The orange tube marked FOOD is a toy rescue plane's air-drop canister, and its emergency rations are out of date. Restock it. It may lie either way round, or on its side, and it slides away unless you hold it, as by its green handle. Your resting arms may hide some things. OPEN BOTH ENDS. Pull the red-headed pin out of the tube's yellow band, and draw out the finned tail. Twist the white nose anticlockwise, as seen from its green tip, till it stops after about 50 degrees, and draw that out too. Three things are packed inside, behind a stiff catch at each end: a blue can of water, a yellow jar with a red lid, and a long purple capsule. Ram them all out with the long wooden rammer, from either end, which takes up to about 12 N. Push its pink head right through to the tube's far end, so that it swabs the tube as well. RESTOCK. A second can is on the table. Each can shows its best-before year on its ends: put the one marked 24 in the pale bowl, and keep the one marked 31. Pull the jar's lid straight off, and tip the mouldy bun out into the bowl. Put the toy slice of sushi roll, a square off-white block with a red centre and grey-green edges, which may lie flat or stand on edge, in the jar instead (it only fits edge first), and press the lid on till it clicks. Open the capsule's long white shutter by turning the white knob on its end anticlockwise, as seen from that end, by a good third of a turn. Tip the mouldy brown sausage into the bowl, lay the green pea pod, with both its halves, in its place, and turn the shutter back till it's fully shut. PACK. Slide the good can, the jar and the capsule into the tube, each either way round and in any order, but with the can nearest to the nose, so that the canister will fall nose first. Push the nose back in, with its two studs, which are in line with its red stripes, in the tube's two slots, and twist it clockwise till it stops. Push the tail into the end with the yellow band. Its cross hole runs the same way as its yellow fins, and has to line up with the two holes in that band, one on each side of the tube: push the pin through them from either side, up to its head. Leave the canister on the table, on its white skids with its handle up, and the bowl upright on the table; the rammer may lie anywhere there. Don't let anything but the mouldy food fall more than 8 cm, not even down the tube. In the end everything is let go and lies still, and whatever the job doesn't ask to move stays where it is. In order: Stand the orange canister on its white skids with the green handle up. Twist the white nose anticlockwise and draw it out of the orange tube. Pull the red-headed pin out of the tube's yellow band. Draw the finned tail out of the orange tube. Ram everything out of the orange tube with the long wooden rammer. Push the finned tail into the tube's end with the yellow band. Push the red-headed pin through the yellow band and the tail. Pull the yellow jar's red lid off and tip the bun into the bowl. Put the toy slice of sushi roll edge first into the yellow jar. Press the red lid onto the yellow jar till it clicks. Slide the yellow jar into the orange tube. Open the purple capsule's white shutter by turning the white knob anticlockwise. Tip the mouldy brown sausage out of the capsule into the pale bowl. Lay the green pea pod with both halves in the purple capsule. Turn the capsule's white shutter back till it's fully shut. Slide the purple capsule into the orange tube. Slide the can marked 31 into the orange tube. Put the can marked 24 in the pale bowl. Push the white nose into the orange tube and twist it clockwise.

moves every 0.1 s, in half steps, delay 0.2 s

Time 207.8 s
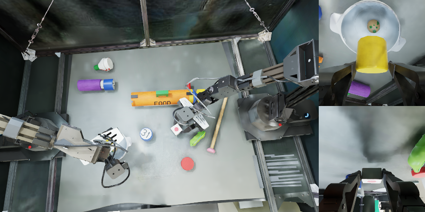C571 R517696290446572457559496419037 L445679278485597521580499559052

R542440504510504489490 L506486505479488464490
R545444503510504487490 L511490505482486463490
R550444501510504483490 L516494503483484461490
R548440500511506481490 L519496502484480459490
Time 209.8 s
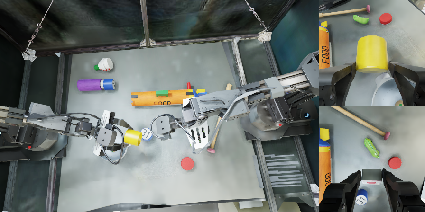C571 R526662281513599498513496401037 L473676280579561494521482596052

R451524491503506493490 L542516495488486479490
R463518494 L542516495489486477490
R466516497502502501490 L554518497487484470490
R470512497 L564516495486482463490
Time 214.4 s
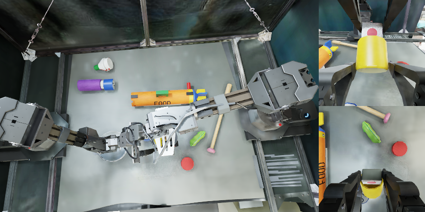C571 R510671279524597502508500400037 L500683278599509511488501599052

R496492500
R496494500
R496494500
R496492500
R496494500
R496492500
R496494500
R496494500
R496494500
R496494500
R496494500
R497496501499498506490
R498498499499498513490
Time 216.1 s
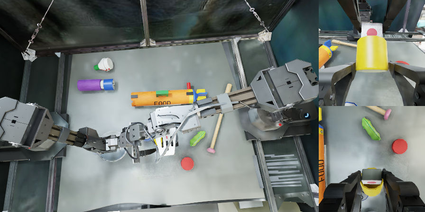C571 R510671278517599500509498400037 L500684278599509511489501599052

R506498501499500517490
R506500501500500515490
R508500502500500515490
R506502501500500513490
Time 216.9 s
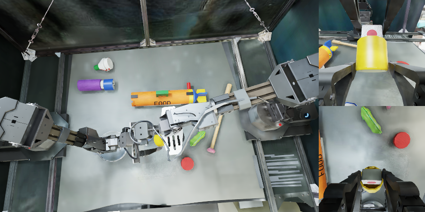C571 R509673278501600498510498401037 L500683278599509511489501599052

R496516500
R498516499
R498516499
R500516500
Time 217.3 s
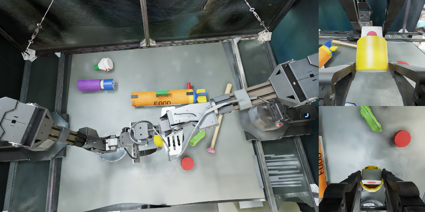C571 R509673278500600498510498401037 L500683278599509511489501599052

R500514500
R503512499
R506512501
R504510500
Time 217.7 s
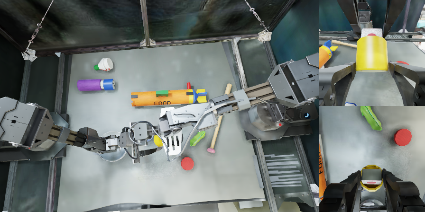C571 R508674278499600498510498401037 L500683278599509511489501599052

R504510500
R506512501
R504510500
R504510500
R504510500
R506512501
R504510500
R504510500
R504510500
R504510500501502498526
R506510501501502498526
R507510499501502498518
R509510500
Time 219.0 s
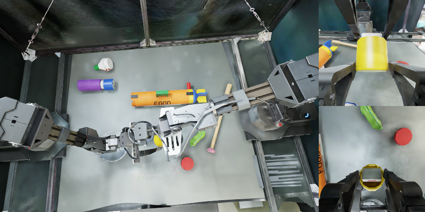C571 R507674278498600498510499401059 L500683278599509511489501599052

R511508501
R511508501
R511508501
R512508499
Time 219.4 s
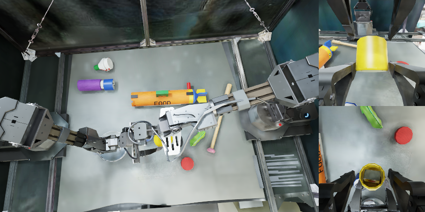C571 R507674278498600498510499400061 L500683278599509511489501599052

R512508499
R511508501
R511506501
R511494501
R509482500
R507460494502496496500
R504442491501494498500
R512444475501486494500
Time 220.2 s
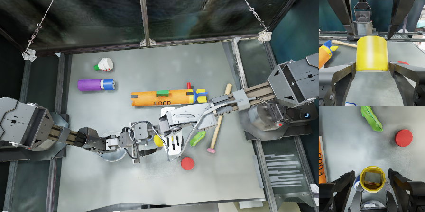C571 R508673279501600499509499400061 L500683278599509511489501599052

R519450458502476490500
R526482439504468486500
R531514428505466485500
R528524440506472487500
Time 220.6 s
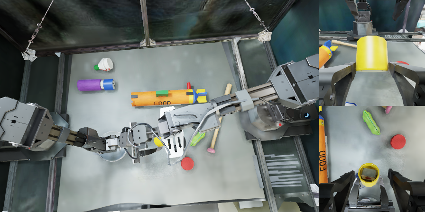C571 R511665274505600501520500402061 L500683278599509511489501599052

R527536446506476487500
R525548450506476487500
R530558445504472486500
R524544458502478490500
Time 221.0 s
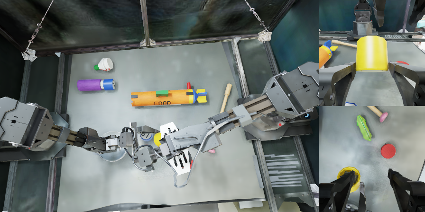C571 R515671265512599506534501406061 L500683278599509511489501599052

R527550466503482488500
R526556472505482489500
R528556473505482489500
R527548475504484491500
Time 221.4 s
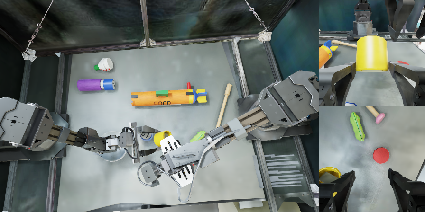C571 R518679259516598509545500411061 L500683278599509511489501599052

R521534483503488493500
R518530489503490495500
R519530493503492493500
R519528493503492495500
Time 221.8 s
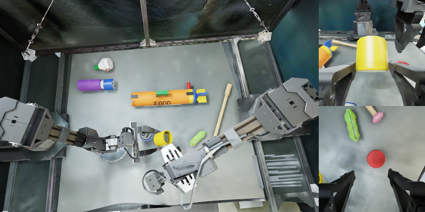C571 R520685256518598511551500414061 L500683278599509511489501599052

R519526493503492495500
R519522493503492495500
R519522493501492494500
R516518494503494495500
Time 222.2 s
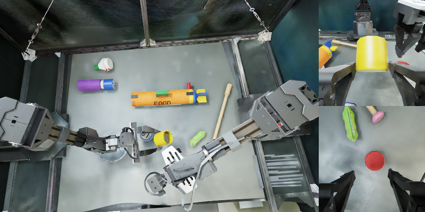C571 R521688255519597512553500415061 L500683278599509511489501599052

R515516496503496495500
R514516498
R514512498
R514510498
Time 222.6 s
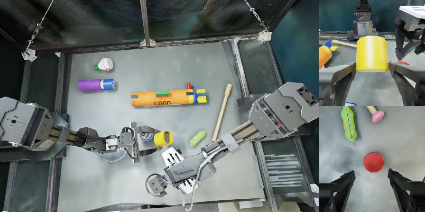C571 R522690255520597513554500416061 L500683278599509511489501599052

R512508497
R512506497
R512506497
R512506497
R512506497
R512506497
R512506497
R510504498
R507502499
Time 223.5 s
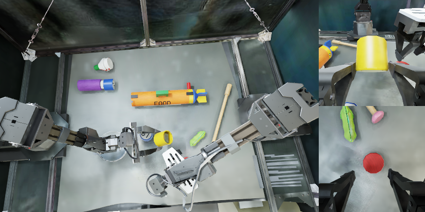C571 R523691254521597513555500416061 L500683278599509511489501599052

hold
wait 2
R504510502
R505518503
R507530503
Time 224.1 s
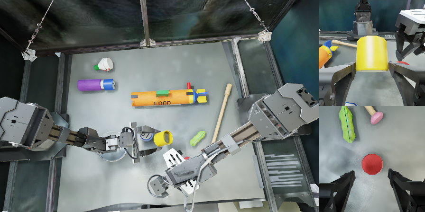C571 R523692254522597514555500417061 L500683278599509511489501599052

R506534505499502502500
R506532505
R505524504
R503520503
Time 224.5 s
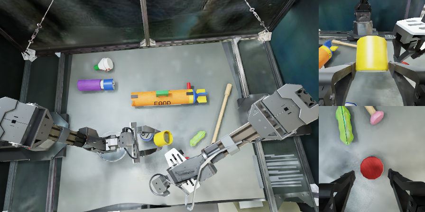C571 R525697255521597514555500417061 L500683278599509511489501599052

R503518503
R503518503
R503518503
R501514503
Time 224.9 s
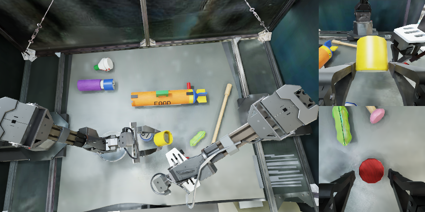C571 R525700255521597514555500417061 L500683278599509511489501599052

R501510503
R501508503
R501506503
hold
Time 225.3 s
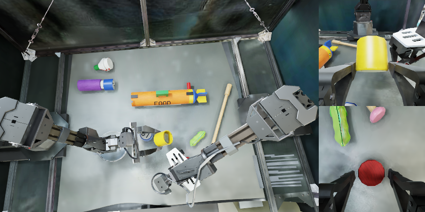C571 R526702256521597513555499417061 L500683278599509511489501599052

hold
hold
R499502502500502500475
R499502502500502500475
R499502502500502500485
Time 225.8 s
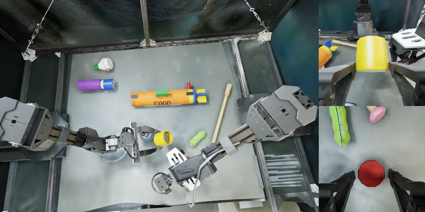C571 R526702256521597513555500417052 L500683278599509511489501599052

R499502502500502500485
R499502502500502500485
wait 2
R500496500
R500492500
R499472502
R496452505499504502490
R493422510495508511490
R484396515491514520490
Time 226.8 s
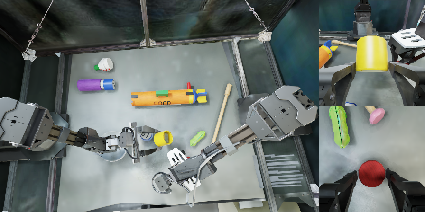C571 R527701256523596515554500416052 L500683278599509511489501599052

R486384531490520526490
R488386545488524530490
R488392559487528533490
R486398564486530535490
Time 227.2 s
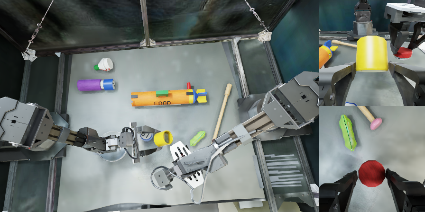C571 R526684260512599508545501411052 L500683278599509511489501599052

R482412567488530536490
R479424565488530536490
R471444557488528534490
R468460549490526531490
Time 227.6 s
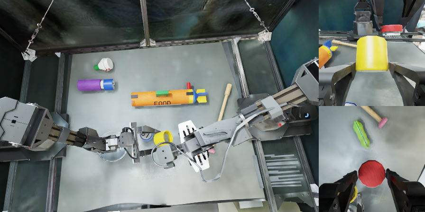C571 R523669271492600499528502404052 L500683278599509511489501599052

R474476532494518522490
R472488522494512517490
R470498517495510515490
R471500515496510514490
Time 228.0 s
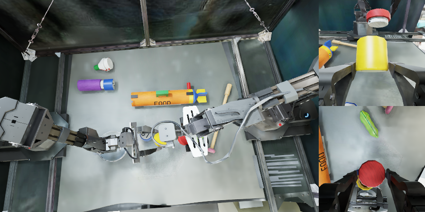C571 R519665277478598497515500401052 L500683278599509511489501599052

R479498512498508510490
R483500508499504506490
R484502506
R482506505
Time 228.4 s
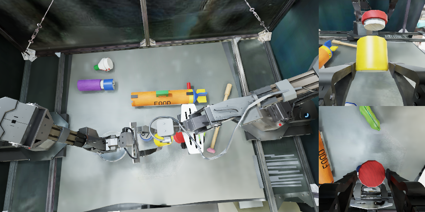C571 R516666278473596496511499401052 L500683278599509511489501599052

R480510504
R483506503
R483502503
R483502503
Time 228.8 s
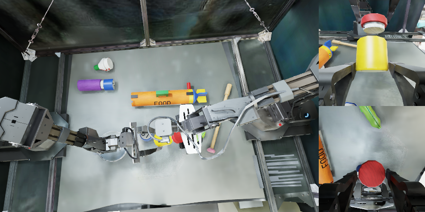C571 R514668278473596496511499401052 L500683278599509511489501599052

R483498503
R485496504
R488492503
R486492502
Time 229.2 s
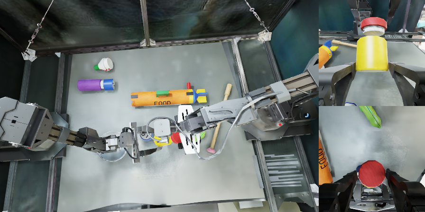C571 R514669278473596496511499401052 L500683278599509511489501599052

R488492503
R488492503
R488492503
R488492503
R488492503
R488492503
R488492503
R488492503
R490494502
R493496501
R497498501
hold
